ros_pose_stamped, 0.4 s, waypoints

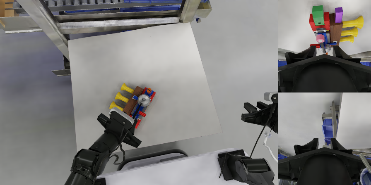R 205 -327 157, 59 -8 -80, 11 99 -2, 32. L 246 101 112, 50 -50 -71, 71 70 1, 36. Camera 161 84 750, 27 -6 -96, -19 -98 1
right_pose: {position: {x: 0.2048, y: -0.3274, z: 0.1575}, orientation: {x: 0.048, y: 0.948, z: -0.026, w: 0.313}}
right_gripper: {position: 0.0316}
left_pose: {position: {x: 0.2460, y: 0.1014, z: 0.1120}, orientation: {x: 0.358, y: 0.853, z: -0.144, w: 0.351}}
left_gripper: {position: 0.0364}

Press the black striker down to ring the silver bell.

right_pose: {position: {x: 0.2085, y: -0.3260, z: 0.1507}, orientation: {x: 0.050, y: 0.953, z: -0.021, w: 0.298}}
right_gripper: {position: 0.0311}
left_pose: {position: {x: 0.2457, y: 0.1005, z: 0.1120}, orientation: {x: 0.361, y: 0.852, z: -0.146, w: 0.350}}
left_gripper: {position: 0.0366}
